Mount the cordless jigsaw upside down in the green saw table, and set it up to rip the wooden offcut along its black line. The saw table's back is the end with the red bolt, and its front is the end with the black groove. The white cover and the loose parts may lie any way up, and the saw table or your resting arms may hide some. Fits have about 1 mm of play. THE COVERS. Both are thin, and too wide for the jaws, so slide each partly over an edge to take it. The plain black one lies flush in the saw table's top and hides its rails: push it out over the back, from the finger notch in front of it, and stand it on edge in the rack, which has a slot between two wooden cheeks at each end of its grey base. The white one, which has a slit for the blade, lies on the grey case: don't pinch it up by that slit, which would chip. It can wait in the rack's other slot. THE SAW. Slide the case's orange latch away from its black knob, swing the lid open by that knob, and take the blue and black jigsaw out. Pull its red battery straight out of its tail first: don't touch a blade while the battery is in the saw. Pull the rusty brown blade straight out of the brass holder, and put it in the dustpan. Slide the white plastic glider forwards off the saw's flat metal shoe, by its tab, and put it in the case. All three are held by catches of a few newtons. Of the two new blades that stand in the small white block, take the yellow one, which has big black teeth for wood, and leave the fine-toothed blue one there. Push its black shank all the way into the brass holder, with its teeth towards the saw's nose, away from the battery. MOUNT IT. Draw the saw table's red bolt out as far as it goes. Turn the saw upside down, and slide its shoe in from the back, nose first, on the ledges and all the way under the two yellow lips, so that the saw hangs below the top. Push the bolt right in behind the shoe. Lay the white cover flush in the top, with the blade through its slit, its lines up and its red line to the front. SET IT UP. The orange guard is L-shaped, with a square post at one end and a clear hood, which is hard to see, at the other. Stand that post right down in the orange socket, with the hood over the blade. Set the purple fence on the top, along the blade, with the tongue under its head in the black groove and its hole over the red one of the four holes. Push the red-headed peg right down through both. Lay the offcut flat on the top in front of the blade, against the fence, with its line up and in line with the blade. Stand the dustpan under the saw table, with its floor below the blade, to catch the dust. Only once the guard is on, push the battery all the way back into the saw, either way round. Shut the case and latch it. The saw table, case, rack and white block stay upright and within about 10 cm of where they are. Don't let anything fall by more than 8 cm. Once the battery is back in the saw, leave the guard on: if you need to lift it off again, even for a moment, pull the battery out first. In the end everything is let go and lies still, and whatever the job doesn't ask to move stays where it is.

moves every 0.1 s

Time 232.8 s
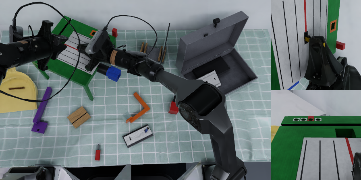C567 R453667359410525536538503592002 L449645350542564565528423557020

R500497501
R500497500
R500498500
hold
hold
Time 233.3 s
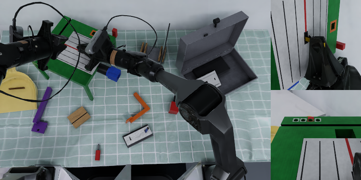C567 R453667359410525537538503592002 L449645350542564565528423557020

hold
R500499500500500500519
R500499500500500500519
R500502500499500500513
R500505501
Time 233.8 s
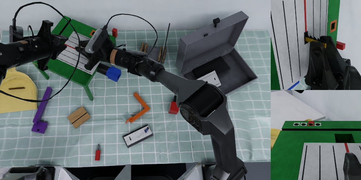C567 R453665358410524537538502592020 L449645350542564565528423557020

R500505501
R500505501
R500505501
R500505501
